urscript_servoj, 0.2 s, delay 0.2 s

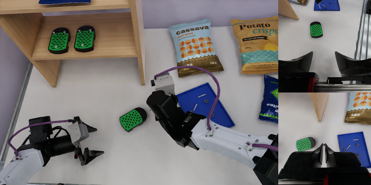R joints 50 99 55 3 26 21, 332 -15 97, 79 23 -57, 27 -96 -1, 6. L joints 12 69 18 -17 65 64, 206 206 59, 36 -85 -38, -92 -40 2, 83. Camera -14 -12 852, 46 9 -88, 4 -100 -8
servoj([0.8644, 1.7225, 0.9641, 0.0606, 0.4593, 0.3750]) # right
rq_move(236) # right
servoj([0.2153, 1.2052, 0.3177, -0.2921, 1.1362, 1.1173]) # left
rq_move(13) # left

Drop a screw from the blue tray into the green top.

servoj([0.8790, 1.7251, 0.7920, 0.6573, 0.2268, 0.1209]) # right
rq_move(255) # right
rq_move(12) # left
